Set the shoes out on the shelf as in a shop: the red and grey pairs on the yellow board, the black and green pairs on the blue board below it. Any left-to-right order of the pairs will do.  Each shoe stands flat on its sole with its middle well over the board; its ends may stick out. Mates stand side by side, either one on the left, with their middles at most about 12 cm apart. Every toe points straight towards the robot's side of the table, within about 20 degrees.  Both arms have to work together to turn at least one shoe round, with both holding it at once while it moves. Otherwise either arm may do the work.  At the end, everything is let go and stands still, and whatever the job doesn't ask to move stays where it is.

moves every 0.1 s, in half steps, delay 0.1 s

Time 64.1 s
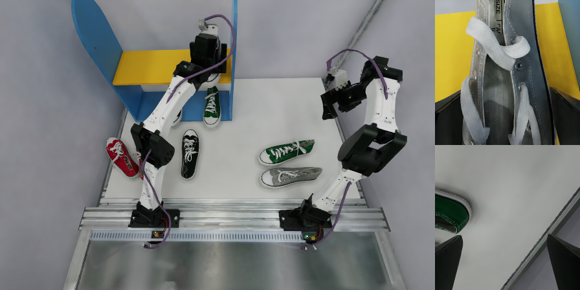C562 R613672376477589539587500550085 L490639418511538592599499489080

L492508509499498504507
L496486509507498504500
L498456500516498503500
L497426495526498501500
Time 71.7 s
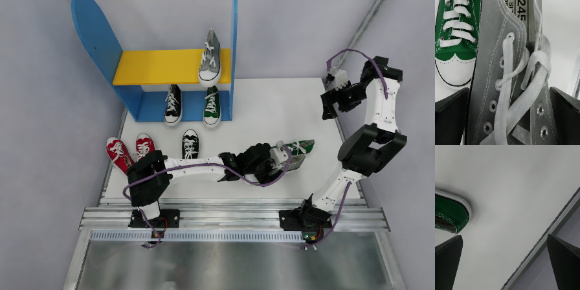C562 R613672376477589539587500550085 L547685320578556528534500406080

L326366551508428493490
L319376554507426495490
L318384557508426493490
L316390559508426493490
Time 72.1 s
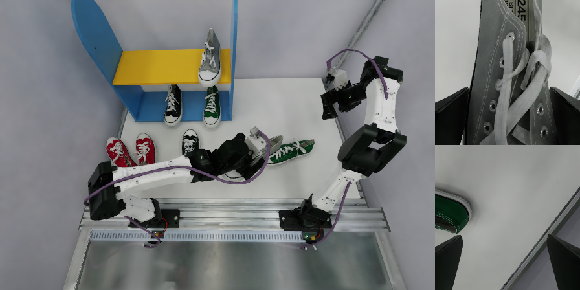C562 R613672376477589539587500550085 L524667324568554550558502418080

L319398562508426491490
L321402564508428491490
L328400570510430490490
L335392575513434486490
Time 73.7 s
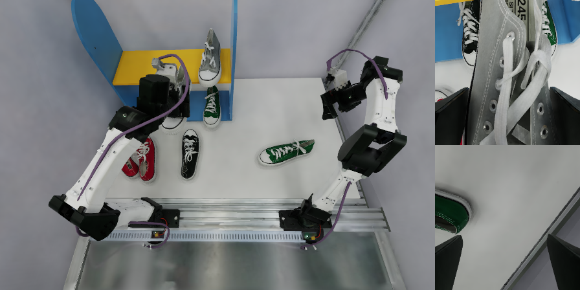C562 R613672376477589539587500550085 L459636364511550586599502487080

L491444502516496493490
L492458500513496495490
L490474500509496498490
L492484498506496499490
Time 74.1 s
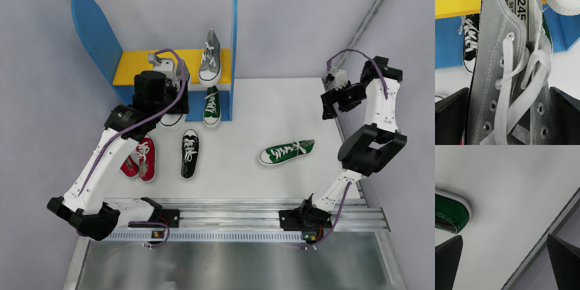C562 R613672376477589539587500550085 L459631364512546588599500487080

L494488501506496499490
L495490503
L497494503
hold
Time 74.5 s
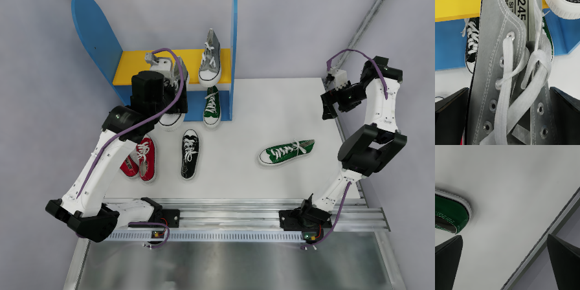C562 R613672376477589539587500550085 L459629364511543589599500488080

hold
L500506500
L500506500
L500508500
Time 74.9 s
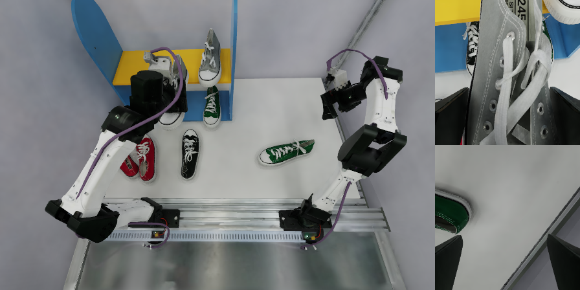C562 R613672376477589539587500550085 L458628364510542590599500489080

L502508498
L502508498
L502508498
L500508500
L506500511500504498490
L513494523505506497490
L518496559505506497490
L523502595505506497490
L526516630
L528516647500506500490
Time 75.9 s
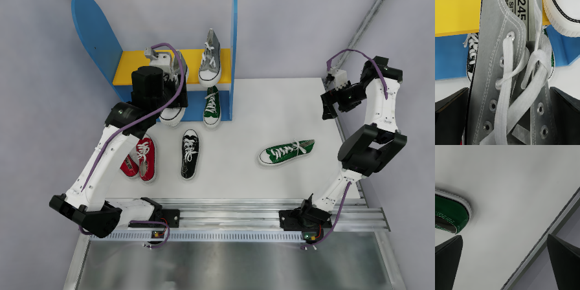C562 R613672376477589539587500550085 L458629372510541591599500489080

L530508647502506498490
L531498644505506497490
L529494641505506495490
L526500638505506497490
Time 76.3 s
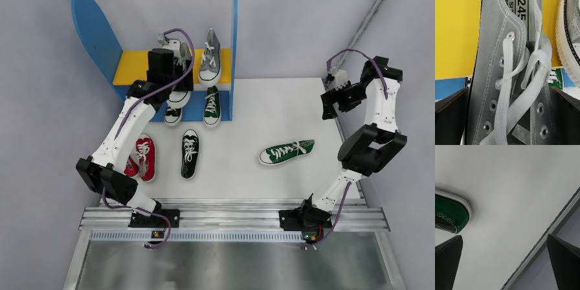C562 R613672376477589539587500550085 L461635394508544589600501491080

L522504625503506497490
L520512607501506496490
L518524567495506497490
L515534534490506498490
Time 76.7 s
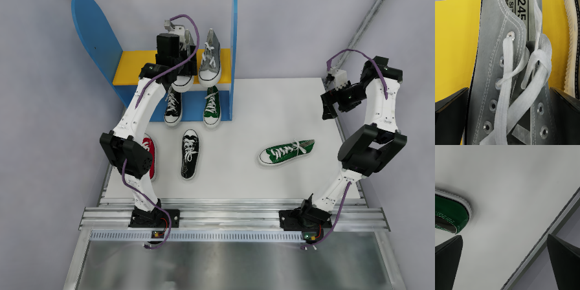C562 R613672376477589539587500550085 L462637414507542590600501492080

L510538508486506499490
L510534500486506499490
L508528500488506498490
L508528500490506498490
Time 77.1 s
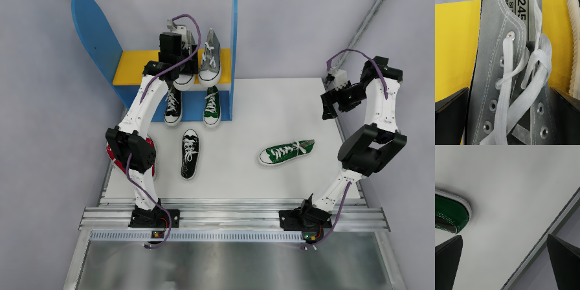C562 R613672376477589539587500550085 L463640417507544590600501492080

L508528500490504498490
L508528500490504498490
L508528500490504498490
L508528500490504498490
L508526500490504500514
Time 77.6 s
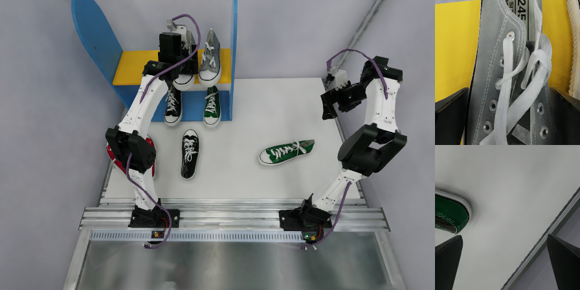C562 R613672376477589539587500550085 L463640417508544589600500491080

L508526500492504500507
L507510504498502500507
L503494505504500501500
L500460498514500501500
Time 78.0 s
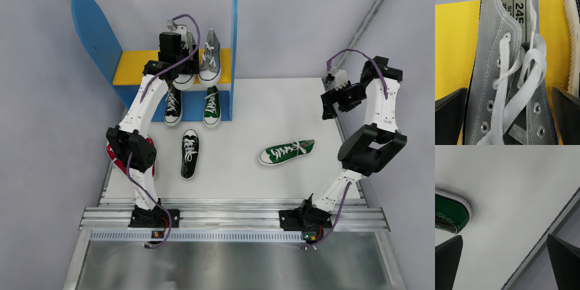C562 R613672376477589539587500550085 L463640418509544589599500490085

L497430493523500499500
L497418487525498497500
L495410476525500499500
L490418453520498500500
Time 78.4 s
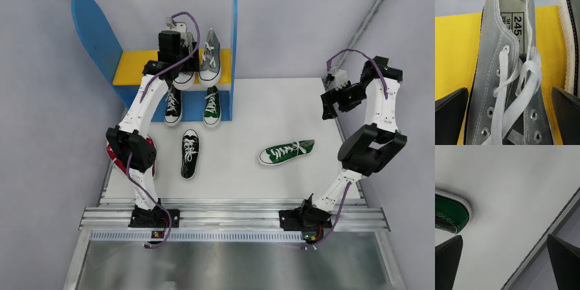C562 R613672376477589539587500550085 L464637419510539591599498490085

L485430434514496501500
L480452381505496503500
L478464342499494504500
L478478315493498505500
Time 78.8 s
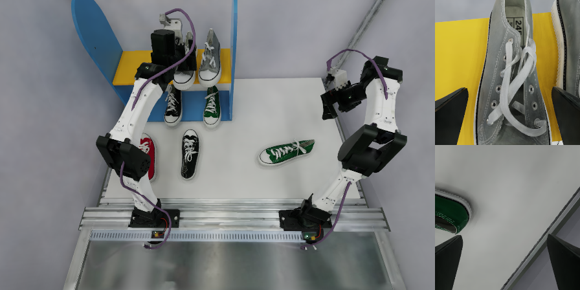C562 R613672376477589539587500550085 L462630410510535593599498490085

L479474311493498503500
L465516335475496503500
L454570359456492507500
L433622383435486509500
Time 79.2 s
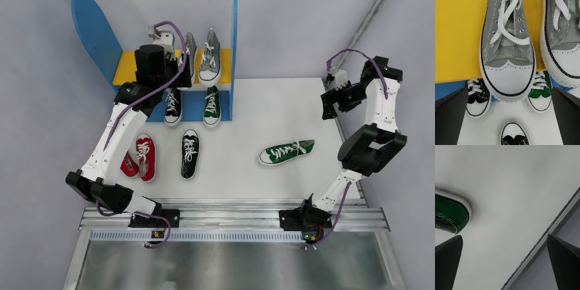C562 R613672376477589539587500550085 L460622384513535593599498487085

L416660394420482512500
L400666393414480508500
L395654388417480505500
L400648385418482501500
